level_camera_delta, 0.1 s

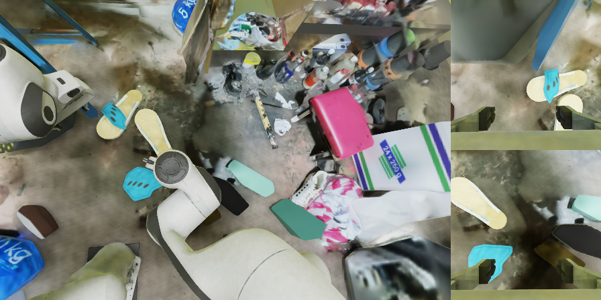R -19 684 66, 3 100 4, 94 -1 -35, 78. L -359 652 238, 0 100 0, 67 0 74, 78. Camera 851, 20 95 23, 98 -21 0

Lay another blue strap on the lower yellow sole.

R413554498496516504500 L466440413500503500500
